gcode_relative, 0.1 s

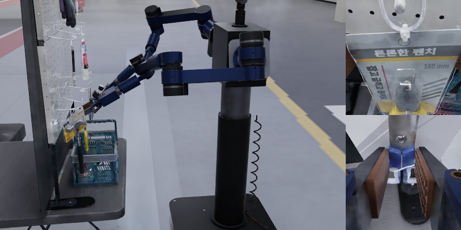R 649 -250 247, 72 -12 -69, -17 -99 0, 20. L 677 102 330, 88 11 -45, 11 -99 -2, 71. Base. Camera 471 1786 919, -11 -93 -34, -99 12 0

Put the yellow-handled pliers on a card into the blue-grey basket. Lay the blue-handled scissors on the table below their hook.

T1 G91 G1 X-5.4 Y0.3 Z2.4 A0.0 B0.0 C0.0 S12.8
T2 G91 G1 X-4.5 Y0.1 Z0.2 A0.0 B0.0 C0.0 S62.4
